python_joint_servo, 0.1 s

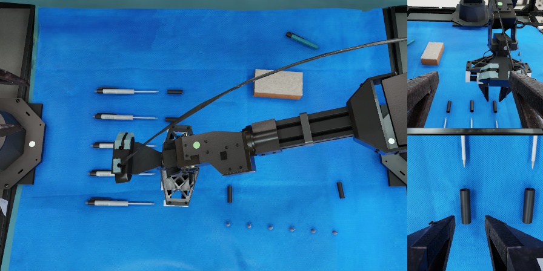R joints 7 38 -19 -2 60 9, -65 76 32, 0 17 -98, 100 -2 0, 27. L joints 1 -89 68 -3 25 1, -5 286 289, -2 -100 -6, -100 1 4, 63. Camera -167 20 769, 24 -1 -97, 0 -100 1
right.servo_j([0.130, 0.663, -0.330, -0.037, 1.055, 0.163])
right.gripper.move(0.027)
left.servo_j([0.010, -1.549, 1.182, -0.060, 0.439, 0.011])
left.gripper.move(0.063)

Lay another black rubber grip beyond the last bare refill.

right.servo_j([0.159, 0.499, -0.138, -0.066, 1.033, 0.362])
right.gripper.move(0.028)
